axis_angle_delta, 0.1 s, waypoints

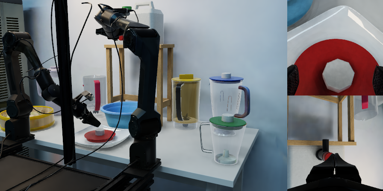R 307 10 435, 87 35 -35, -37 93 1, 0. L 155 26 83, 59 -50 -63, -64 -77 1, 73. Camera -817 -725 421, 87 46 -18, 47 -88 -1

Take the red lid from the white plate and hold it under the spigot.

right position: 0.0 -0.1 0.0; rotation: 0.09 0.27 0.96 0.6
left position: -0.4 0.0 -0.2; rotation: 0.09 -0.99 0.05 1.7; gripper: 7.4
